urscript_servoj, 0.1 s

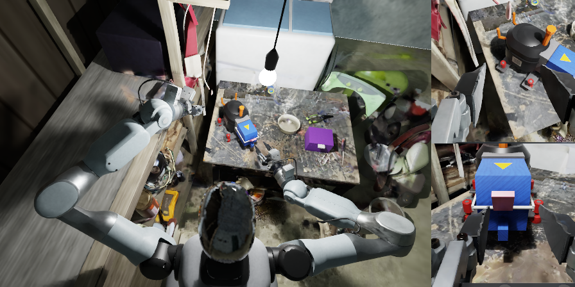R joints -134 -13 78 126 78 15 24, 541 -172 140, 89 42 -18, 43 -90 1, 45. L joints 84 45 -79 -101 -143 41 -18, 583 121 385, 68 -35 -64, -46 -89 0, 50. Camera -97 19 1188, 52 2 -85, 3 -100 -1
servoj([-2.3472, -0.2242, 1.3621, 2.2015, 1.3692, 0.2661, 0.4263]) # right
rq_move(130) # right
servoj([1.4668, 0.7839, -1.3756, -1.7558, -2.4916, 0.7232, -0.3127]) # left
rq_move(117) # left

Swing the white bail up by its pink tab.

servoj([-2.3496, -0.2320, 1.3627, 2.2183, 1.3670, 0.2696, 0.4452]) # right
rq_move(129) # right
rq_move(118) # left
